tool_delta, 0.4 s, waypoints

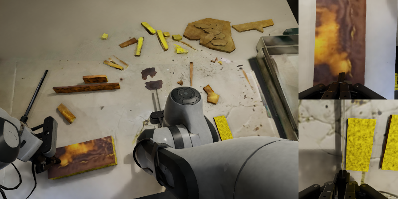R 76 738 126, -2 98 -21, 98 7 21, 17. L -329 715 101, 23 95 -19, 24 -24 -94, 0. Camera 772, 0 90 43, 100 0 0

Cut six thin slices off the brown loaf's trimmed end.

R488471449492499495483 L506488508500503500499
